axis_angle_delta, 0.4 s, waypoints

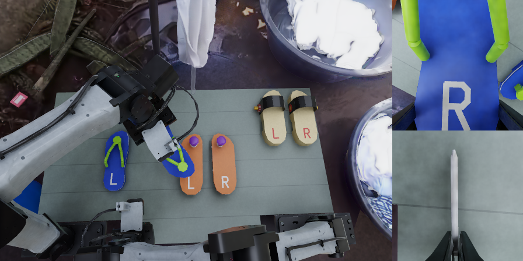R 19 151 113, 30 4 -95, 9 -100 -1, 8. L 266 86 267, 6 -11 -99, -52 85 -13, 64. Camera 55 3 883, 31 -3 -95, -3 -100 2

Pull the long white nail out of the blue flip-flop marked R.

right position: -0.2 -0.3 -1.6; rotation: -0.52 -0.81 -0.26 1.8; gripper: 0.0
left position: 0.0 0.0 0.0; rotation: -0.31 -0.64 0.70 0.1; gripper: 2.3
